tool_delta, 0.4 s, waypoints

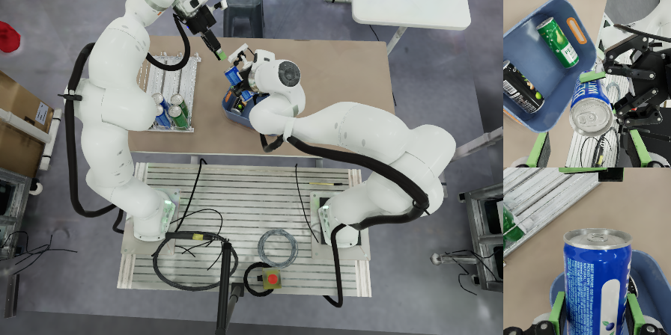R -45 944 616, -44 79 43, 70 0 71, 53. L -105 881 680, 56 61 -56, 24 -77 -60, 71. Camera 1155, 0 96 29, 100 0 0

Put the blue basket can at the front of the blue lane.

R501501499500500500460 L500503549500500500499
